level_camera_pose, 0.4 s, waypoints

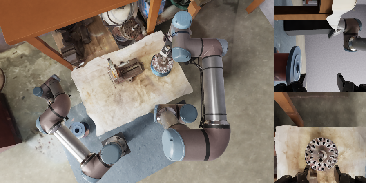R 185 913 397, 0 100 1, 42 1 -91, 51. L -596 1370 -3, 64 -11 -76, -13 -99 3, 64. Camera 1559, 0 99 16, 100 0 0
R546728349500600501542501409051 L351843249564489424487401503064

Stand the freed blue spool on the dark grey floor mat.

done
